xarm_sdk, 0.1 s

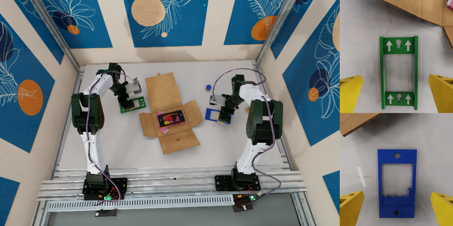R 357 -272 53, 9 33 -94, 97 -25 0, 92. L 451 213 59, 12 -34 -93, -96 -27 -2, 92. Camera -170 -9 956, 50 1 -86, -2 -100 -2
right.set_servo_cartesian([356.6, -271.8, 52.6, 179.8, -19.7, 75.7])
right.set_gripper_position(837)
left.set_servo_cartesian([450.5, 213.1, 58.7, -178.8, -21.2, -74.6])
left.set_gripper_position(841)

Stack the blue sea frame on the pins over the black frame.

right.set_servo_cartesian([356.5, -271.7, 52.6, 180.0, -19.7, 75.7])
right.set_gripper_position(834)
left.set_servo_cartesian([446.3, 217.3, 57.6, -179.7, -20.2, -74.3])
left.set_gripper_position(850)
